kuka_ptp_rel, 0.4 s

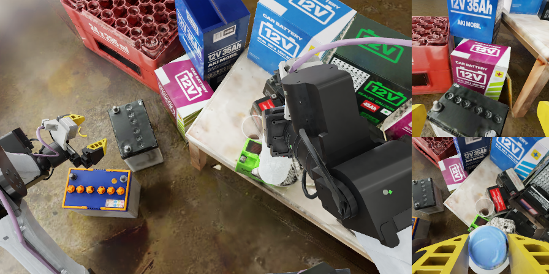R joints 21 69 87 -69 13 11, 280 -140 403, 65 2 -76, 8 -100 4, 30. L joints 32 138 61 19 72 51, 418 285 49, 64 -72 -26, -73 -68 10, 94. Camera 69 0 892, 35 -2 -94, -6 -100 0

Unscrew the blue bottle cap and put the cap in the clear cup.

R: PTP_REL {A1 9.39, A2 7.32, A3 0.60, A4 3.44, A5 7.87, A6 7.73}
R: GRIP(19.4)
L: PTP_REL {A1 -0.63, A2 11.22, A3 7.18, A4 4.72, A5 3.23, A6 0.88}
